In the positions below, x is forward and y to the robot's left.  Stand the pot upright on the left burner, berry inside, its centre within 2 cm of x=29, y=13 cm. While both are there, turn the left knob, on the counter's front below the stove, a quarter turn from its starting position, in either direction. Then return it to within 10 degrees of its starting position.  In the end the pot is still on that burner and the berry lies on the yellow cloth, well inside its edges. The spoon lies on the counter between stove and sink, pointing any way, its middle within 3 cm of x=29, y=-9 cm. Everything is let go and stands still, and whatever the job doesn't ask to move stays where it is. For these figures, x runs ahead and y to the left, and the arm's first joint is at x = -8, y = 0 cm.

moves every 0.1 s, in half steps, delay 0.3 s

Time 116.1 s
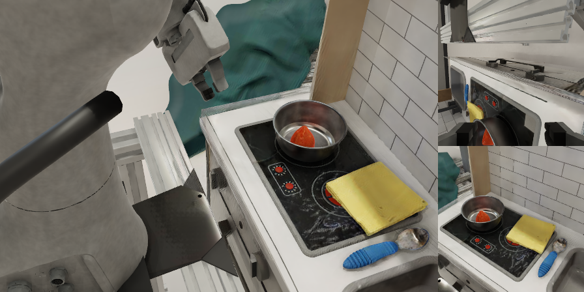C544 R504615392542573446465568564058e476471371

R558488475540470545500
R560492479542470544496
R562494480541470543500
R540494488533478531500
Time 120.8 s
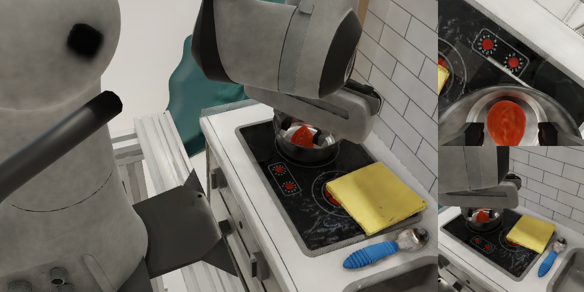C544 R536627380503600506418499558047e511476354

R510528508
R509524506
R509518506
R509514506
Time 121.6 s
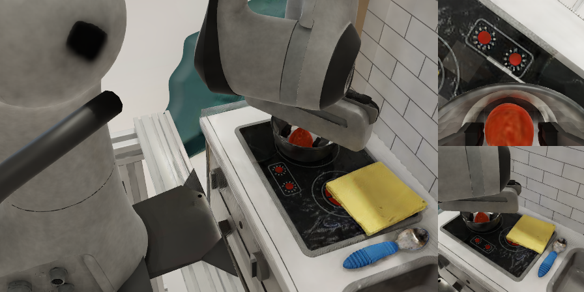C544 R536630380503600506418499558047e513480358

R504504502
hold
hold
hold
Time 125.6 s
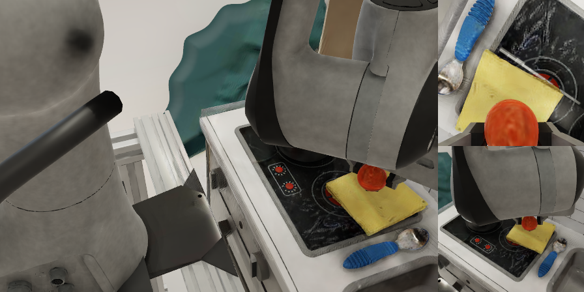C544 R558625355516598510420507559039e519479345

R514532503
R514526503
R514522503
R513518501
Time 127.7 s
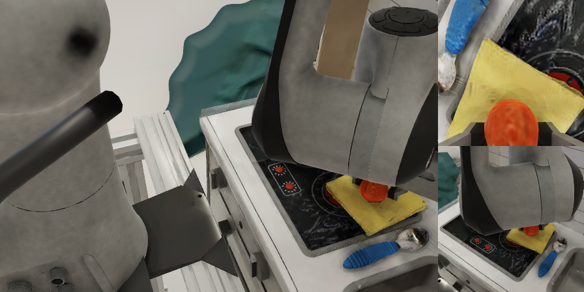C544 R560631356517598510419508558039e523485350

R497496499
hold
R496498498
R496500498
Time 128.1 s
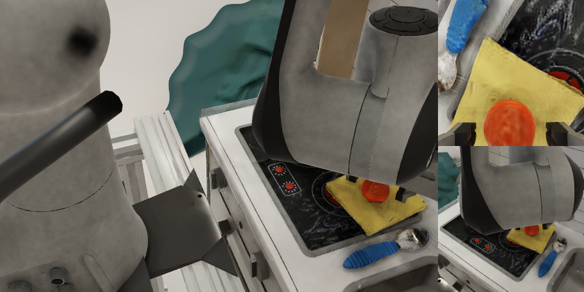C544 R561630356517598510419508558055e523485350

R496500498
hold
R493474497
R491450494
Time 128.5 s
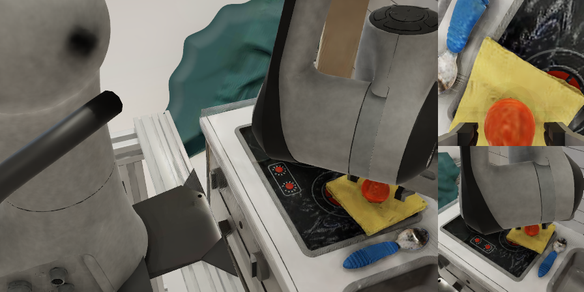C544 R561630356517598510419508558057e522485350

R481424489
R469406482
R454406475
R442414474
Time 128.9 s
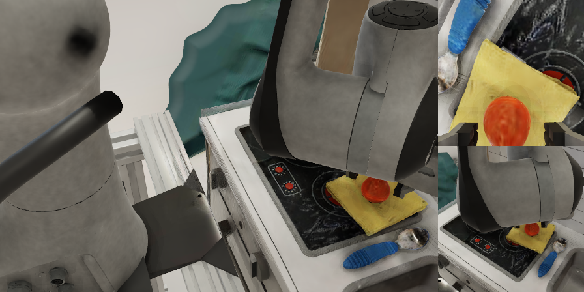C544 R560626356517598511419508557057e519481347

R453442481
R467466486
R484484491
R494496492
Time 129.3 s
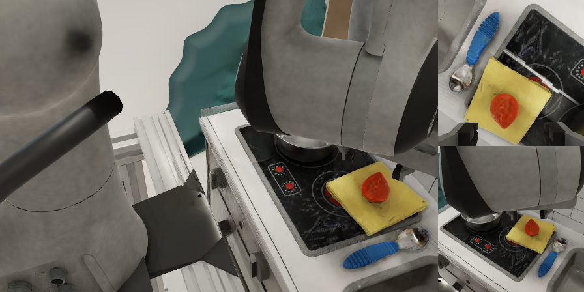C544 R554615353517598511419508558057e512471340

R500500493
R502502492
R503500493
R505500497
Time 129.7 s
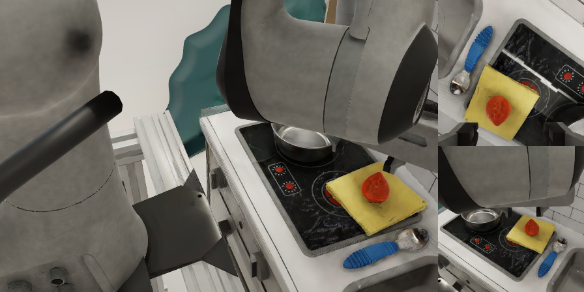C544 R551613353517598511419507558057e508468338

R506500501
R505500504
R505500504
R504500502
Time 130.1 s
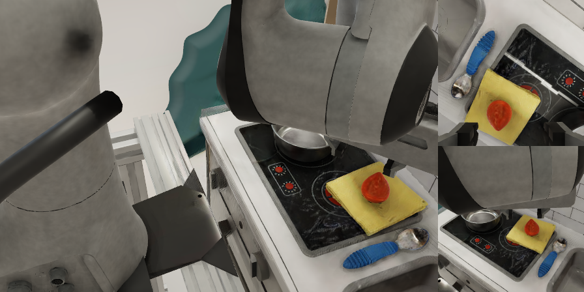C544 R551613352516598510418508557057e508468337

R504502499
R503502501
hold
hold
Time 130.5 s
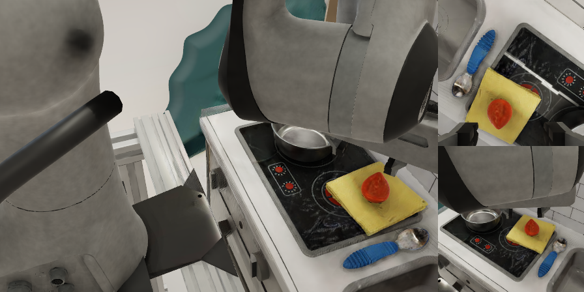C544 R551612352517598510419508558057e507468338

hold
hold
hold
hold
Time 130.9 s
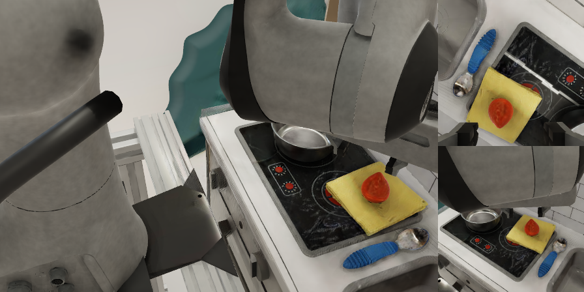C544 R552612352517598510419508558057e507468338

hold
hold
hold
hold
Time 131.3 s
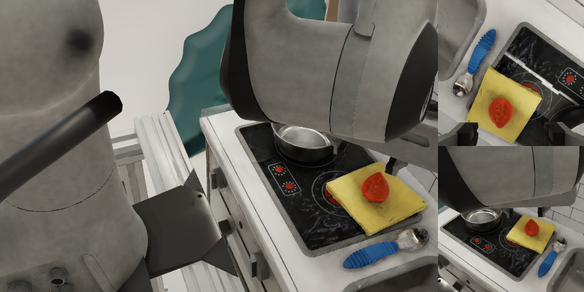C544 R552612352517598510419508558057e507468338

hold
hold
hold
hold
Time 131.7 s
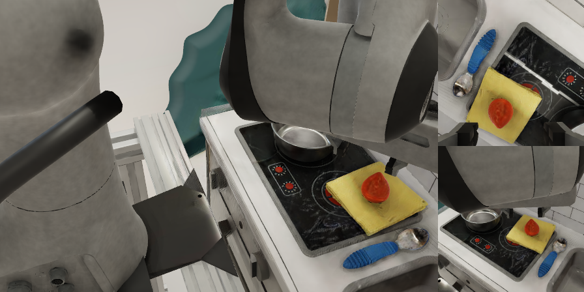C544 R552613352517598510419508558057e508468338

done
